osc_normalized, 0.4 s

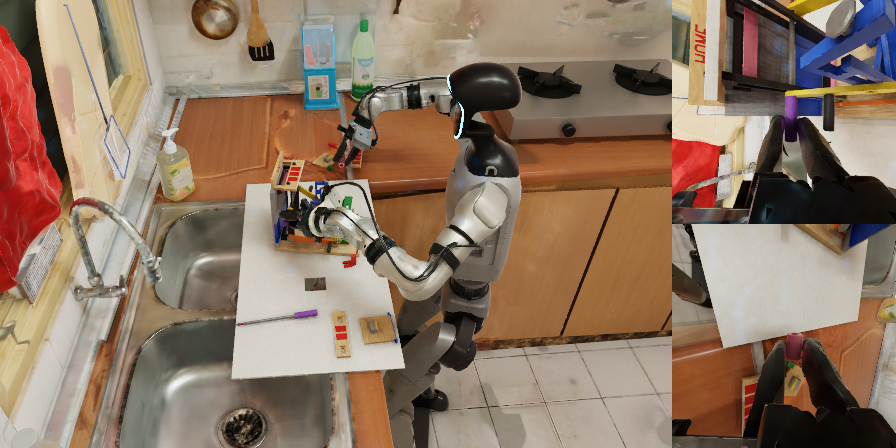R 333 -239 73, 42 34 -85, 88 8 47, 16. L 405 78 116, 77 -47 -43, -50 -3 -87, 12. Camera 143 1033 919, 12 -76 -64, -99 -16 0

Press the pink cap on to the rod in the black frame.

[0.083, 0.115, 0.041, 0.008, -0.048, -0.006, 1.00, 0.000, 0.000, 0.000, 0.000, 0.000, 0.000, 1.00]
